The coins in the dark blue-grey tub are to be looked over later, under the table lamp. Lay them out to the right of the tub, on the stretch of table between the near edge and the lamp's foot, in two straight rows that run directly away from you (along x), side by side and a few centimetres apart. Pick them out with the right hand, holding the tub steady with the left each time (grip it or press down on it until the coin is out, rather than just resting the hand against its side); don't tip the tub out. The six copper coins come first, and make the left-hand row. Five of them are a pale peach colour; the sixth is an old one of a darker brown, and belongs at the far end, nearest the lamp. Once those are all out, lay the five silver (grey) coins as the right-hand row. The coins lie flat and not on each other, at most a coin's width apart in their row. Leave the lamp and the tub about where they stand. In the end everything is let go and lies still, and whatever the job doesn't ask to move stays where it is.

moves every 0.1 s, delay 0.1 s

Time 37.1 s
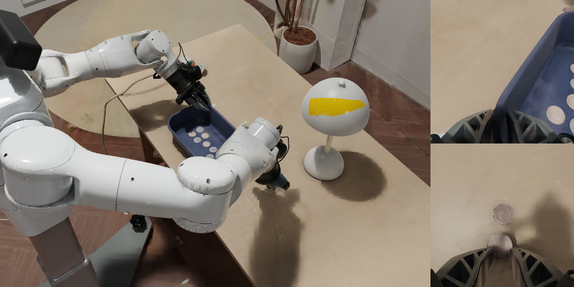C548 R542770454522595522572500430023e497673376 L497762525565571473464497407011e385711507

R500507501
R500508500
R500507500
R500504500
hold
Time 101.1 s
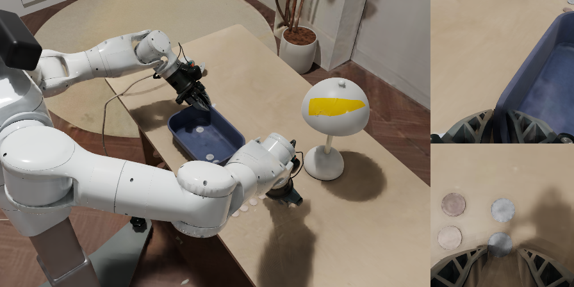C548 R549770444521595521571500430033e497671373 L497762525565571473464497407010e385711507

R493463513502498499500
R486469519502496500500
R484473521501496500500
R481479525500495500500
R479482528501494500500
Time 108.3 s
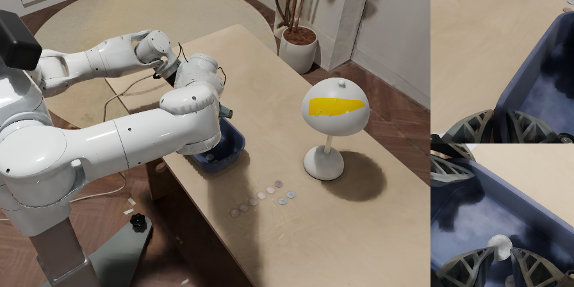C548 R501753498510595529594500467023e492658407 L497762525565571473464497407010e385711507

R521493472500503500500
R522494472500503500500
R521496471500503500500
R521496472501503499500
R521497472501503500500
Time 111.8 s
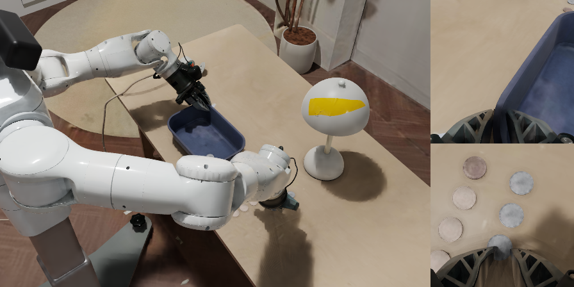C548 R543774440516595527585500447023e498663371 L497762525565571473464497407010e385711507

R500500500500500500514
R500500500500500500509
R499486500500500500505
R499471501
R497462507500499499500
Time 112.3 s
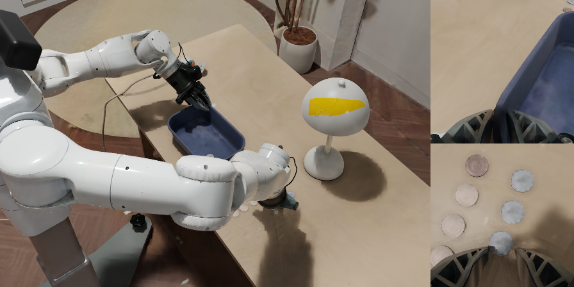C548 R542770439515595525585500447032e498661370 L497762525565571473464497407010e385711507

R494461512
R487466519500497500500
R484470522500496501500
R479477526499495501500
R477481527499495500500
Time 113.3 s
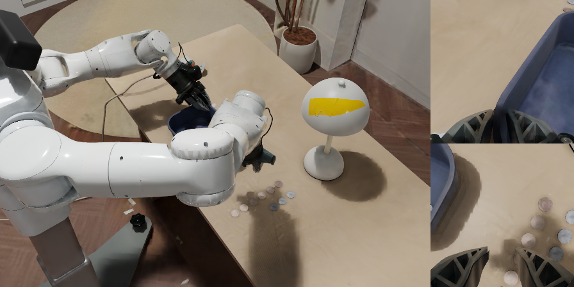C548 R524752458511597521591499458032e498652377 L497762525565571473464497407010e385711507

R474498527499495501500
R474500527498495501500e497493530
R474502528498495501500e496493533
R478503526498495499500
R478506525498496500500
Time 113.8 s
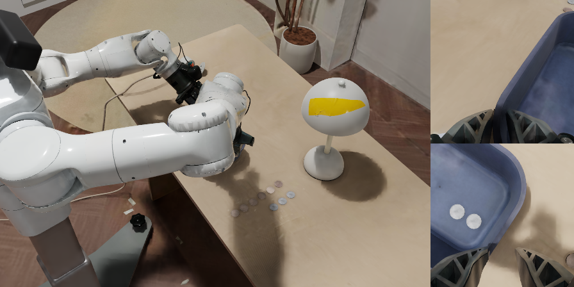C548 R511752471507598519594500466032e497651391 L497762525565571473464497407010e385711507

R476511525498496501500
R477514525498496501500
R487509515
R491512510e494500517
R493515510500499500500e493502518
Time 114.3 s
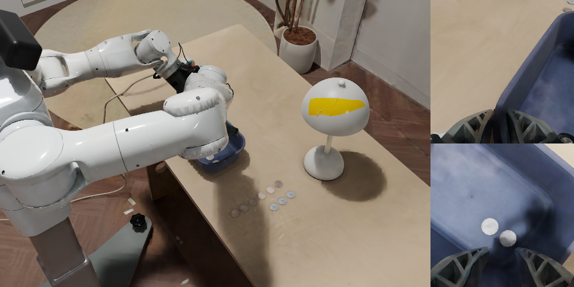C548 R501759481505599516596500471032e494654404 L497762525565571473464497407010e385711507

R491517508
R497510505
R499510502
R501510502
R499511501e496501508
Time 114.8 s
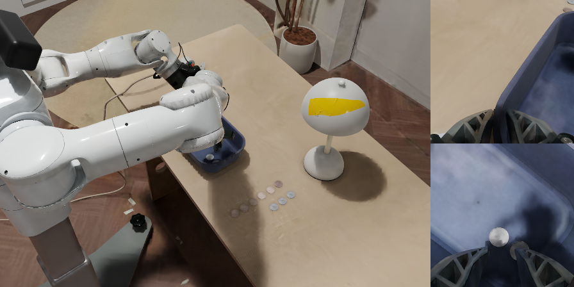C548 R498765484505599515596500472032e492656409 L497762525565571473464497407010e385711507

R500508501e496499508
R502506500
R502505501500499500500
R500507501
R500507501
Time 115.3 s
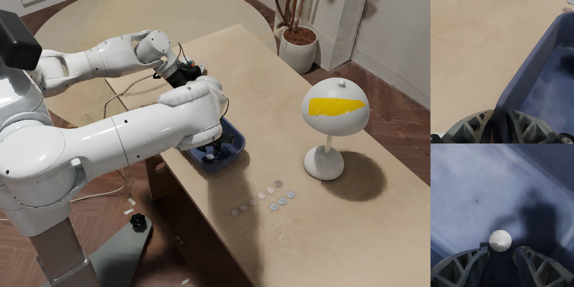C548 R498769484504599515596500473032e491658411 L497762525565571473464497407010e385711507

R500504501
hold
hold
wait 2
R501502500
R501505500
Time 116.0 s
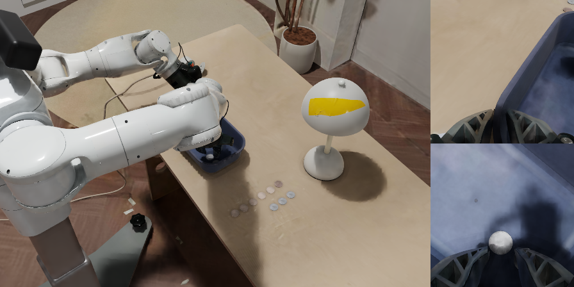C548 R498771484504599515596500473032e491659412 L497762525565571473464497407010e385711507

R500507499
R499506499
R499504499
R500503500
R500503500
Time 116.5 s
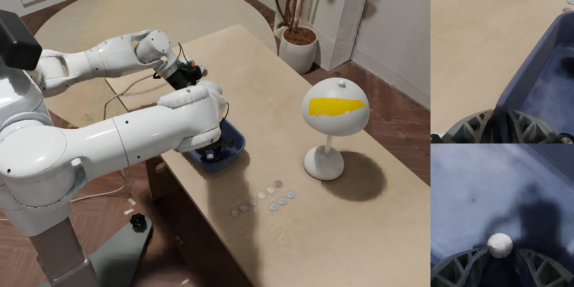C548 R498773484504599515596500473032e490660412 L497762525565571473464497407010e385711507

R500502499
R500500500
hold
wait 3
R500500500500500500484
R500501500500500500485
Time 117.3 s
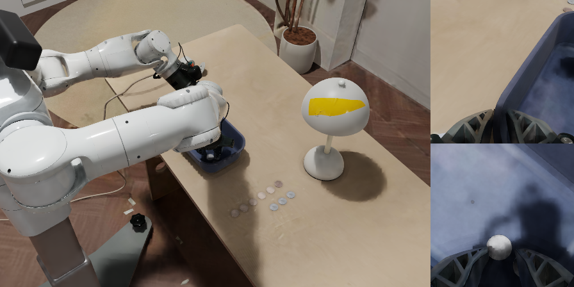C548 R498773484504599515596500473029e490660412 L497762525565571473464497407010e385711507

R500501500500500500491
R500500500500500500494
R500500500500500500494
R500500500500500500494
R500487499500500500504
R500473498
R506464497
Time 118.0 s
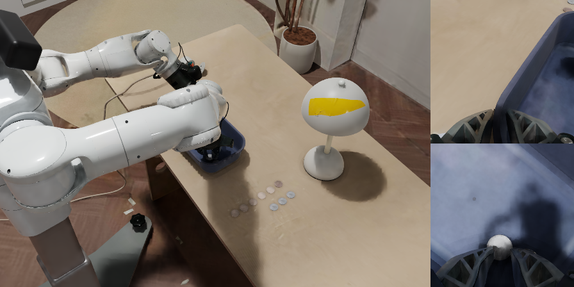C548 R498769483504599515596500473023e491658410 L497762525565571473464497407010e385711507

R508464494501501500500
R512469487501503500500
R515473484501503499500
R518479479500504499500
R519483476500504500500
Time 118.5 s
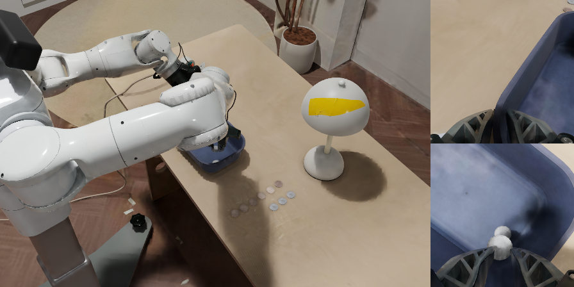C548 R503756477505599515595500470023e494648402 L497762525565571473464497407010e385711507

R521488474500504500500
R522490474500504500500e502486479
R521494473500505500500e501487481
R523495473500505499500
R521497472500505500500
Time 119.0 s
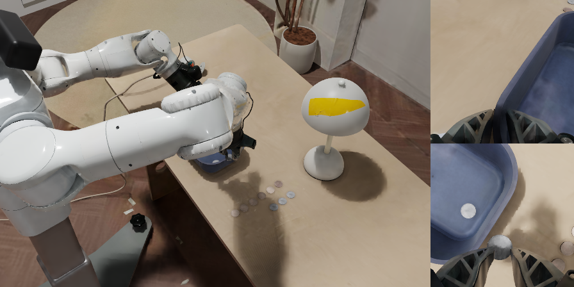C548 R513752464506599515593500463023e495643392 L497762525565571473464497407010e385711507

R521498473500504500500
R521500472500504500500
R521501473500505500500
R521504473500505500500
R521505473500505499500
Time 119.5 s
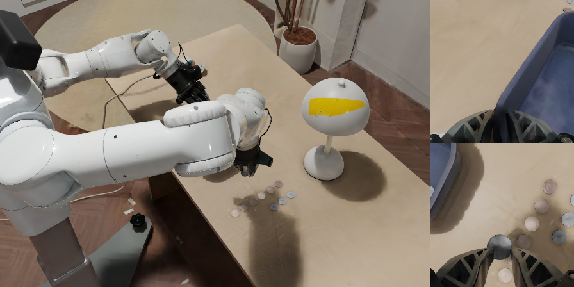C548 R524752451507599514590500456023e497643382 L497762525565571473464497407010e385711507

R521509473500505499500e500500489
R520512475500504500500e500502492
R520517476500504500500
R518521479500504500500
R511525483
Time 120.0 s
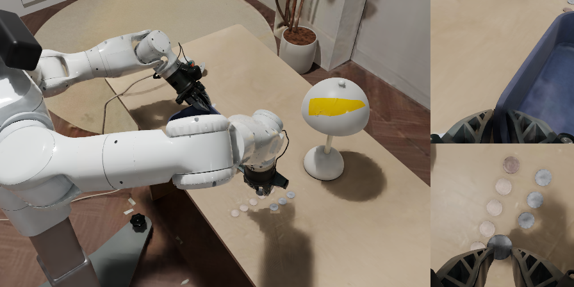C548 R533758439508599514587500450023e497645377 L497762525565571473464497407010e385711507

R508523490500502500500
R505521493
R503512496
R501509498
R501509501
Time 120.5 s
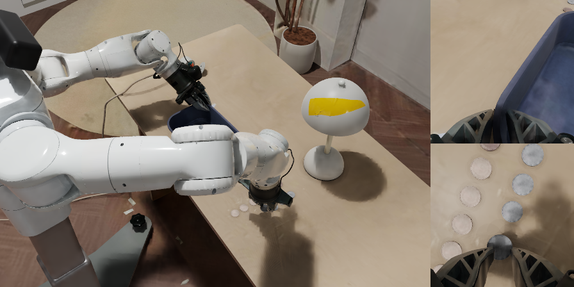C548 R536768434508599513585500448023e498651378 L497762525565571473464497407010e385711507

R501510500
R501508500
R501507501
R500507501
R501507501
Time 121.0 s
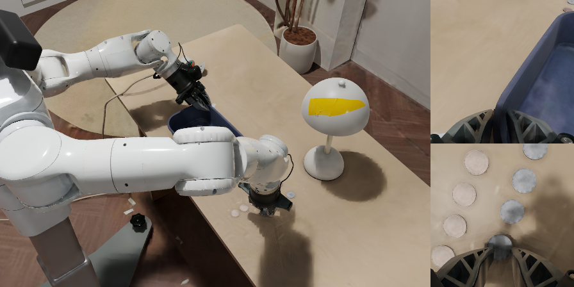C548 R536772434508599513585500448023e498653379 L497762525565571473464497407010e385711507

R501506501
R501503501
hold
hold
hold
R500500501500500500514
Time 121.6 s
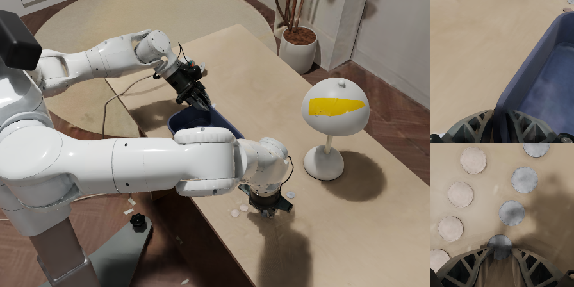C548 R537774434508599513585500448023e498654380 L497762525565571473464497407010e385711507

R500500501500500500511
R499486501500501500507
R499472500
R498463507501504499500
R495464512501507499500
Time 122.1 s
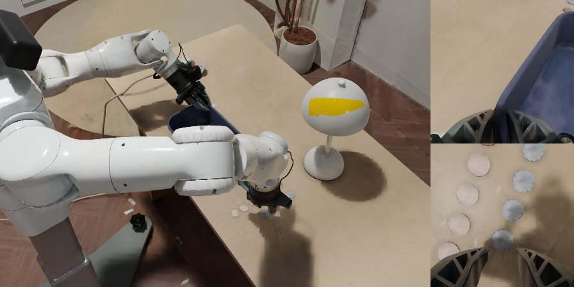C548 R536766434509599512583499445033e498650378 L497762525565571473464497407010e385711507

R488469519502511499500
R486473524502514499500
R482480527501515499500
R481483529501516499500
R479488529501516499500e500499513
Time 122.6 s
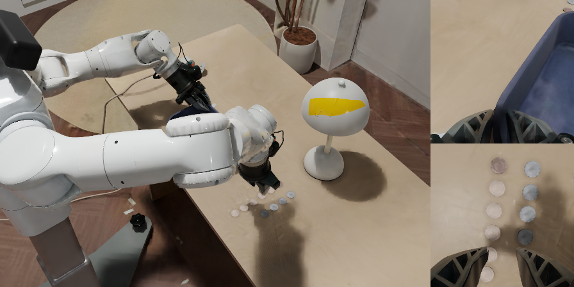C548 R530756443513599510568499427033e497645379 L497762525565571473464497407010e385711507

R480491528501517499500e500504514
R478496529501517500500
R478497529501517500500
R479498528501517499500
R481498528501517499500e501522514
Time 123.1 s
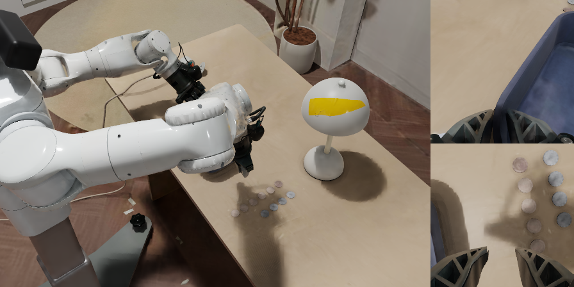C548 R520753456517598506541499409033e497646388 L497762525565571473464497407010e385711507

R480499528501517499500e502529513
R477500530502519501500
R477500529501518500500
R480500528501517499500e495524522
R481506527501517500500e494533520
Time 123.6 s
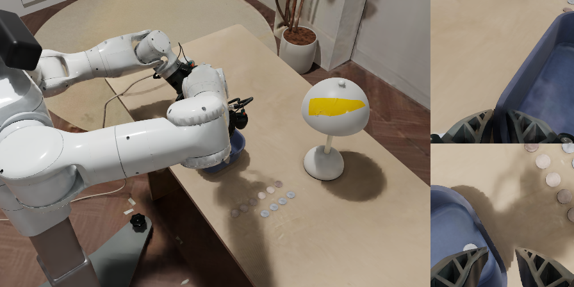C548 R510753469521598500509498400033e496655398 L497762525565571473464497407010e385711507

R479514527502518501500
R485521518501511500500
R493522508500504500500
R499521502500502500500e496530499
R500512501e497528495
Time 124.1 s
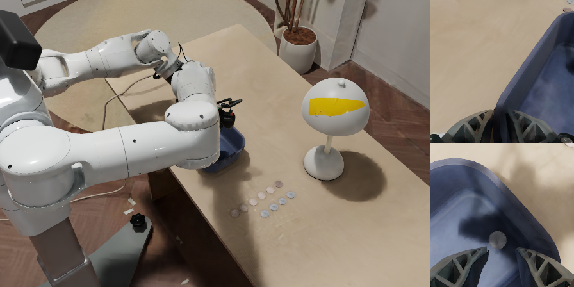C548 R504761478522598497490500401033e492667407 L497762525565571473464497407010e385711507

R495511501501502503500
R500509502
R501510501
R500508501e497513499
R500507500e497514498
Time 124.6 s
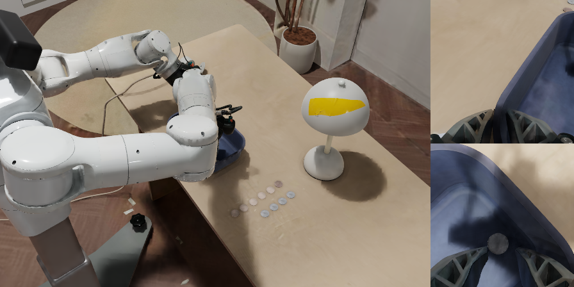C548 R504767478521598497488500401033e491675406 L497762525565571473464497407010e385711507

R498507500
R501506500
R502506501
R501503501
hold
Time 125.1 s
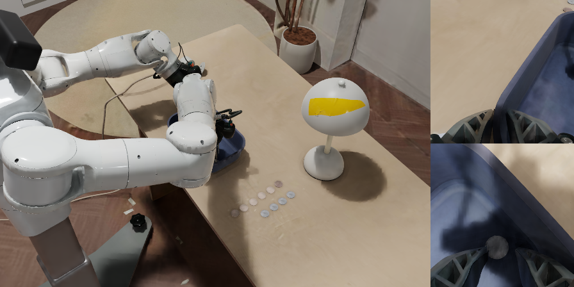C548 R503770478520598497488500401033e490680406 L497762525565571473464497407010e385711507

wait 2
R499502501
R498505501
R497506501
R499505500
R500503500
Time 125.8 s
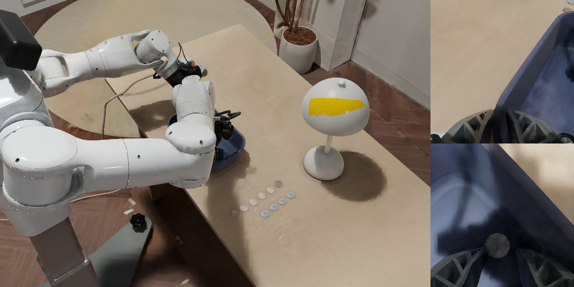C548 R502772478520598498488500401033e489680407 L497762525565571473464497407010e385711507

R500503499
R500502500
R500502500
R500500500
hold
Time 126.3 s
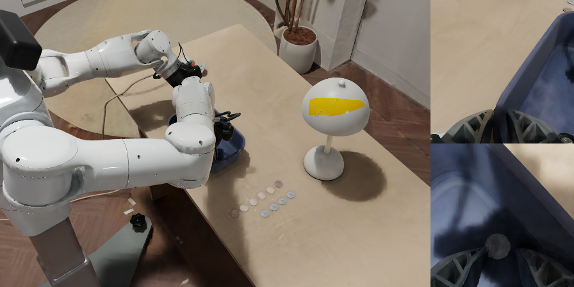C548 R503773478521598498488500401033e489681407 L497762525565571473464497407010e385711507

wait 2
R500500500500500500483
R500500500500500500483
R500500500500500500490
R500500500500500500494
R500500500500500500494
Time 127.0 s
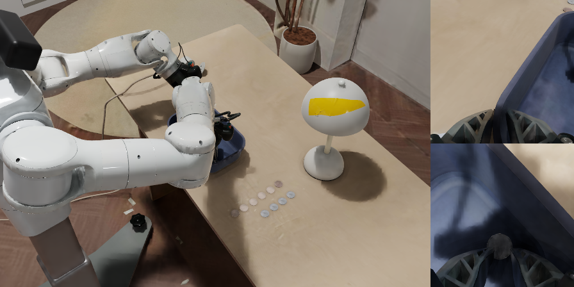C548 R503773478521598498488500401023e489680406 L497762525565571473464497407010e385711507

R500500500500500500494
R500486500500500500504
R500472500
R502462502
R502460503
R506465494501497500500
R510470487501494500500e511488477
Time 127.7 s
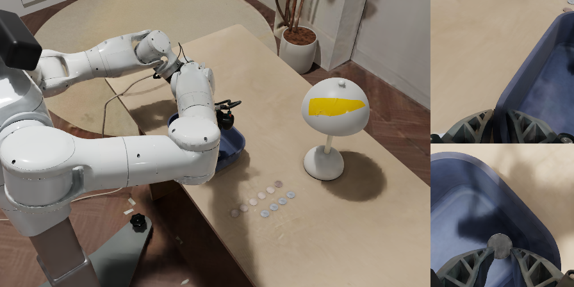C548 R503758477520598497490500401023e493674402 L497762525565571473464497407010e385711507

R515481477501491500500e511492469
R516489474501490500500
R518495470500490499500
R517497470500489499500
R517499469500489500500
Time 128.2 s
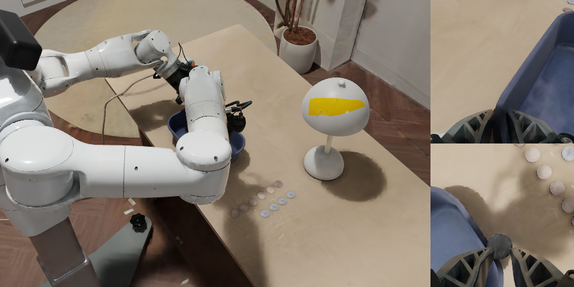C548 R510753465521598501506500400023e497670388 L497762525565571473464497407010e385711507

R518499469500490500500
R517499470500490500500
R517499470501489500500
R518501469501490500500
R518503468500490499500
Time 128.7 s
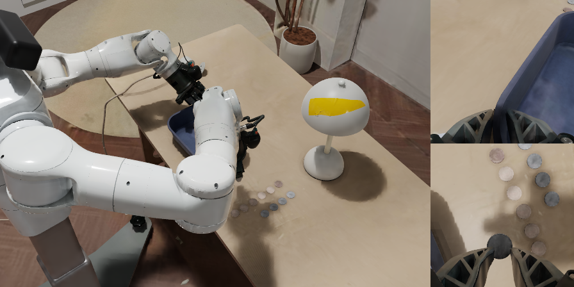C548 R519753449520598505525500403023e497667371 L497762525565571473464497407010e385711507

R516506470500490499500
R515509471500490500500
R515515472500491500500
R514520473499492500500
R510524479499495501500
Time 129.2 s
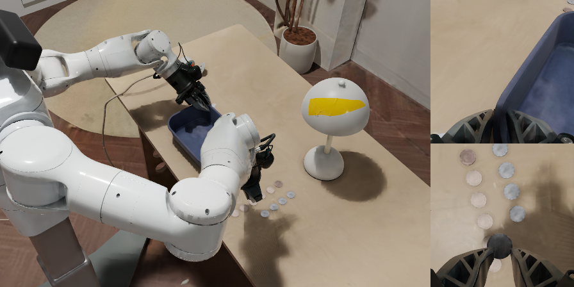C548 R527758435519598509543500410023e495667359 L497762525565571473464497407010e385711507

R507523486500497501500
R504520490
R503512493499499500500
R501510497e499509500
R501510500e499509501
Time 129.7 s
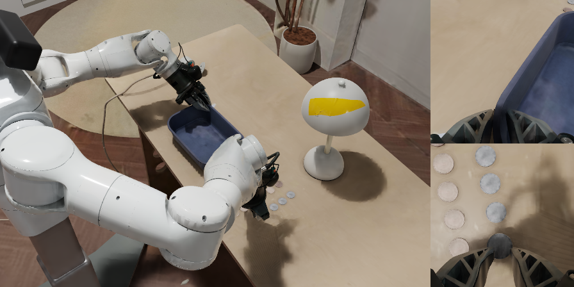C548 R530768429519598509547499412023e494669357 L497762525565571473464497407010e385711507

R500511501
R501508501
R501507501
R501507500
R500507500
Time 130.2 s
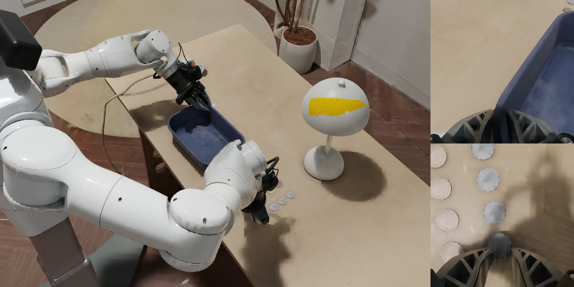C548 R530772429518598510547500412023e494672358 L497762525565571473464497407010e385711507

R500507500
R501504500
R501502500
hold
hold
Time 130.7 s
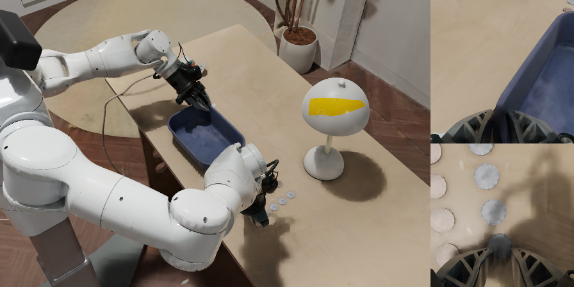C548 R530774429518598510547500412023e494673358 L497762525565571473464497407010e385711507

hold
R500500500500500500518 L500500500500500500535
R500500500500500500518 L500500500500500500535
R500488500500500500513 L500500500500500500525
R500476501 L500500500500500500506
R502468503502497497500 L498489501
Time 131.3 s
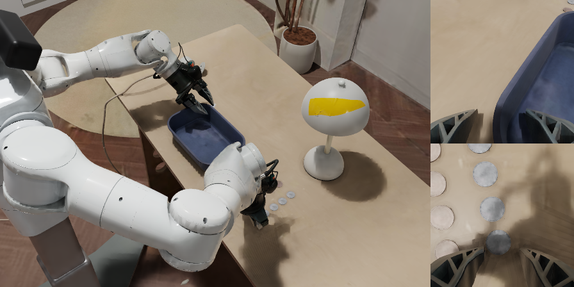C548 R529772428518598509547499412039e494672357 L497762525565571473464497407044e384711507

R502466505504495496500 L495478503
R499467504505493494500 L492471505
R500467505506491492500 L490472505
R498470506507490491500 L486475506
R499471506508490491500 L482478507
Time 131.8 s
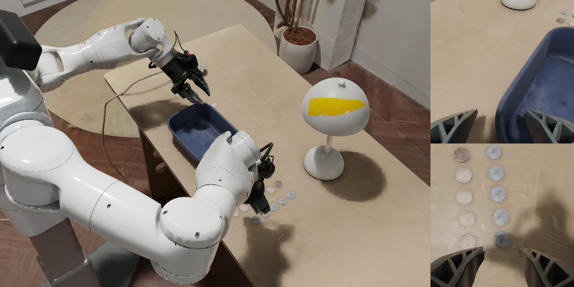C548 R530756430527594519558500419040e491666347 L493750527565571472464497407044e380709510

R497473505508489491500 L479480509
R498474505507489490500 L479481509
R498484503504494494500 L487489505
R499493502 L496496502
R501497502
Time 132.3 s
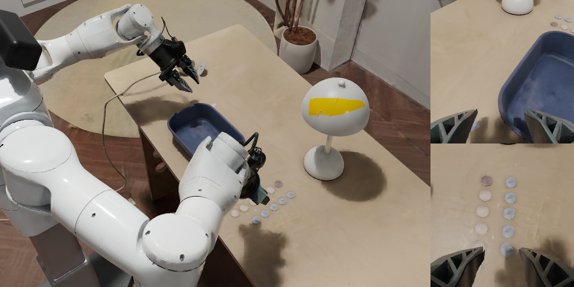C548 R529748431534589531568499427040e486664339 L486743530565571473464497407044e373707512

R501497501
R501497501
R501498501
hold
hold
hold
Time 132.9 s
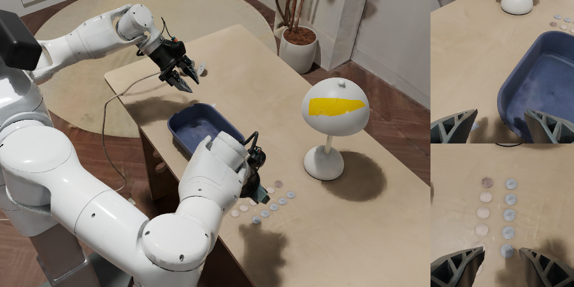C548 R529747432534588532568500427040e486664339 L486743530565571473464497407044e373707512

hold
hold
hold
hold
hold
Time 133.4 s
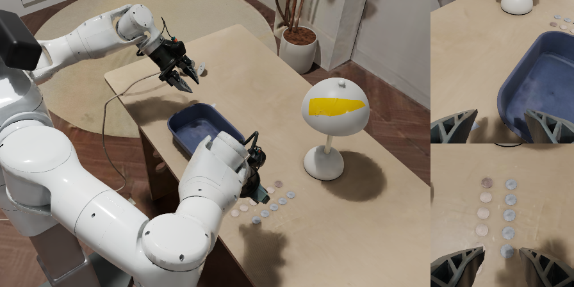C548 R529747432535588532568500427040e486664339 L486743530565571473464497407044e373707512

hold
hold
hold
hold
hold
